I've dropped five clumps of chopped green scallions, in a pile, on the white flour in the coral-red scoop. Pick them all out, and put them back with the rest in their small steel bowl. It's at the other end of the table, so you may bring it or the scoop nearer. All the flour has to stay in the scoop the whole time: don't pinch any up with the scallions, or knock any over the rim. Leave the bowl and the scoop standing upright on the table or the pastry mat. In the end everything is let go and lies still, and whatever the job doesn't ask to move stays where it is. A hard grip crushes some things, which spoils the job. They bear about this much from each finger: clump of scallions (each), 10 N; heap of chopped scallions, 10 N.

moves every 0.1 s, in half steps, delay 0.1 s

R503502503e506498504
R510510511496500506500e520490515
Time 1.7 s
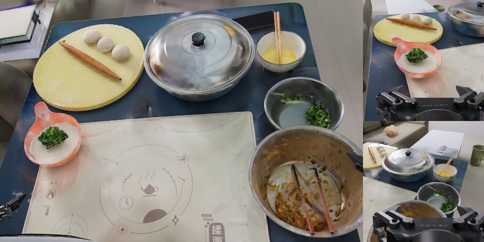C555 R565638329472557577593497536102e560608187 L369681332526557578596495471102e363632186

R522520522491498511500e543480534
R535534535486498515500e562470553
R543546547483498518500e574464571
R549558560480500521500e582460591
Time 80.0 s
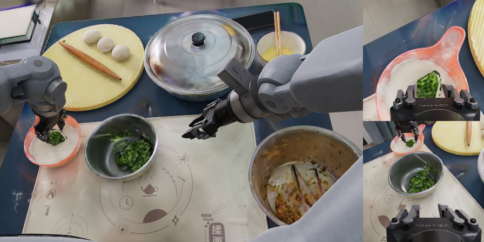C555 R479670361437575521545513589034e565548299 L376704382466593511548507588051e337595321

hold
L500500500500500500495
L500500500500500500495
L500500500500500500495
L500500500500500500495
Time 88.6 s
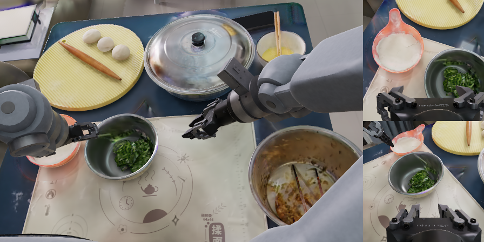C555 R479670361437575521545513589034e565548299 L410671353486591538593500536101e334577317

L501502497
L501502497
hold
hold
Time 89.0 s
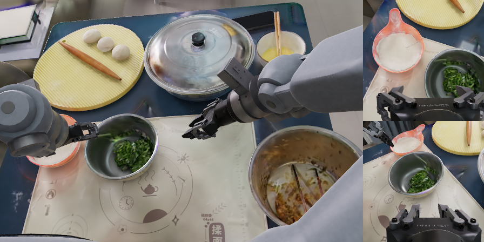C555 R479670361437575521545513589034e565548299 L410671353486591538593500536101e334577317

hold
hold
hold
hold
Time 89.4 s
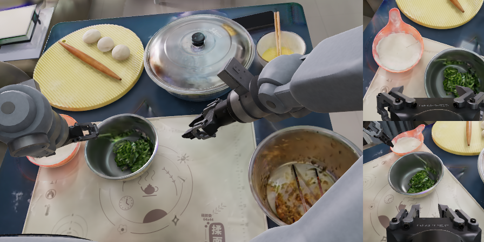C555 R479670361437575521545513589034e565548299 L411672353486591538594500535101e334577317

hold
hold
hold
hold
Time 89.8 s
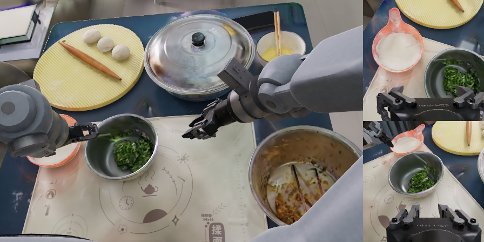C555 R479670361437575521545513589034e565548299 L411672353486591538594500535101e334577317

done
